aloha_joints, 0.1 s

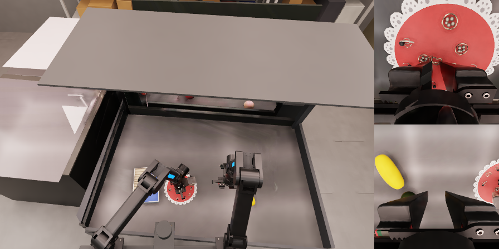R joints -8 125 54 -19 -1 -7, 298 -289 194, -2 0 -100, 1 100 0, 29. L joints -38 172 104 -13 6 38, 349 -48 16, 3 -18 -98, 97 25 -2, 14. Camera -93 -47 1344, 57 -2 -82, -1 -100 2
[-0.656, 2.997, 1.809, -0.227, 0.099, 0.664, 0.16, -0.138, 2.186, 0.943, -0.337, -0.014, -0.116, 0.35]

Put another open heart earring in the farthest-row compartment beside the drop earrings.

[-0.658, 2.924, 1.768, -0.235, 0.104, 0.662, 0.13, -0.138, 2.186, 0.943, -0.337, -0.014, -0.116, 0.36]
